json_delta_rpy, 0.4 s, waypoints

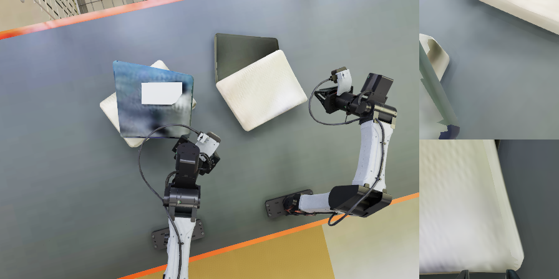R 395 -371 187, 49 27 -83, 15 -96 -23, 19. L 325 75 241, 47 -41 -78, -71 -70 -6, 85. Camera 338 123 1106, -1 -9 -100, -24 -97 9

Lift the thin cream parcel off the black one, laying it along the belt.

{"right": {"position": {"x": 39.7, "y": -19.9, "z": -16.6}, "rotation": {"roll": 3.1, "pitch": -6.1, "yaw": 6.1}, "grip": 0.00}, "left": {"position": {"x": 9.3, "y": -42.2, "z": -54.0}, "rotation": {"roll": -1.0, "pitch": -3.2, "yaw": -9.3}, "grip": 0.84}}
